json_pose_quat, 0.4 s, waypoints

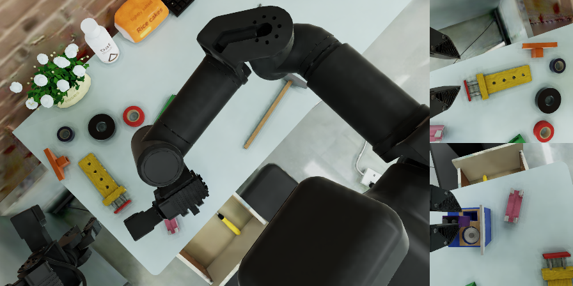R 259 61 140, 1 1 -100, 97 -23 0, 18. L 381 283 170, 30 -18 -94, -34 -94 7, 41. Camera 199 22 998, 11 -12 -99, -73 -69 0
{"right": {"position": [0.259, 0.061, 0.140], "rotation": [0.001, -0.786, -0.619, -0.005], "gripper": 0.018}, "left": {"position": [0.381, 0.283, 0.170], "rotation": [0.067, 0.970, -0.165, 0.164], "gripper": 0.041}}

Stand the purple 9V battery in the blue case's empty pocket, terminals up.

{"right": {"position": [0.251, 0.065, 0.128], "rotation": [0.004, -0.778, -0.629, -0.003], "gripper": 0.000}, "left": {"position": [0.380, 0.283, 0.170], "rotation": [0.066, 0.970, -0.166, 0.164]}}
